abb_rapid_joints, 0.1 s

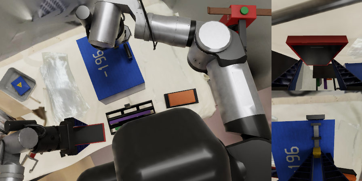R joints -91 -25 68 -68 -75 87 -31, 453 -19 174, 18 -3 -98, 7 -100 4, 18. L joints 2 47 -16 -98 83 72 5, 194 193 -6, -9 -59 -80, 99 -16 0, 74. Camera 125 9 1110, 16 -5 -99, -30 -95 0
T_ROB_R: MoveAbsJ [-90.7,-25.5,68.0,-68.4,-74.8,86.7,-31.1], vmax, fine, tool0;
T_ROB_R: g_MoveTo 18.1;
T_ROB_L: MoveAbsJ [1.8,47.2,-15.8,-97.7,82.7,72.4,5.3], vmax, fine, tool0;
T_ROB_L: g_MoveTo 73.8;

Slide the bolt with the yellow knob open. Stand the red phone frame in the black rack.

T_ROB_R: MoveAbsJ [-90.6,-25.5,67.9,-68.4,-74.7,86.8,-31.1], vmax, fine, tool0;
T_ROB_R: g_MoveTo 12.2;
T_ROB_L: g_MoveTo 32.8;
